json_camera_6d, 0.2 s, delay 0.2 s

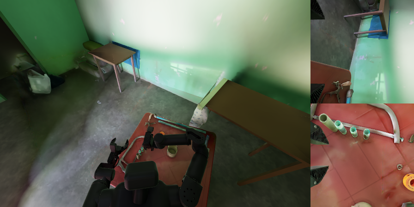R -49 402 1066, -1 60 80, 99 14 -9, 41. L -310 323 1135, 12 -53 84, 99 10 -7, 108. Camera 1262, 2 -67 -75
{"right": {"position": [-0.049, 0.402, 1.066], "rotation": [0.165, -0.787, 0.594, 0.986, 0.140, -0.089], "gripper": 0.041}, "left": {"position": [-0.310, 0.323, 1.135], "rotation": [0.045, -0.840, -0.541, 0.992, 0.101, -0.073], "gripper": 0.108}}

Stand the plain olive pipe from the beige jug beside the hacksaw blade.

{"done": true}
